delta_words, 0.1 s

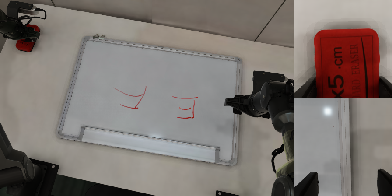R 304 809 263, 3 98 18, 99 0 -15, 55. L -451 904 576, 7 96 26, 98 -1 -21, 56. Camera 923, 0 94 35, 100 0 0

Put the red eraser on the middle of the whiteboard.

R right 0 open 1 L up 1 near 1 tipaway 0 close 9
